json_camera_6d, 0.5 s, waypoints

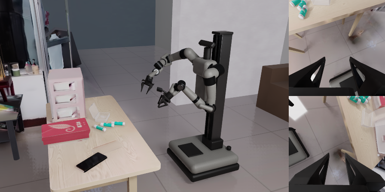R -1 -34 2079, -36 93 -7, -93 -37 -9, 44. L 116 69 1990, -70 66 27, 4 -34 94, 69. Base. Camera 824, 0 -94 -34
{"right": {"position": [-0.001, -0.034, 2.079], "rotation": [0.112, -0.036, -0.993, -0.926, -0.366, -0.091], "gripper": 0.044}, "left": {"position": [0.116, 0.069, 1.990], "rotation": [-0.715, -0.668, -0.207, 0.041, -0.336, 0.941], "gripper": 0.069}, "base": [0.000, 0.000, 0.000]}

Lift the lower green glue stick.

{"right": {"position": [-0.001, -0.034, 2.079], "rotation": [0.112, -0.036, -0.993, -0.926, -0.366, -0.091], "gripper": 0.045}, "left": {"position": [0.116, 0.069, 1.990], "rotation": [-0.715, -0.668, -0.207, 0.041, -0.336, 0.941], "gripper": 0.070}, "base": [0.024, 0.008, -0.005]}
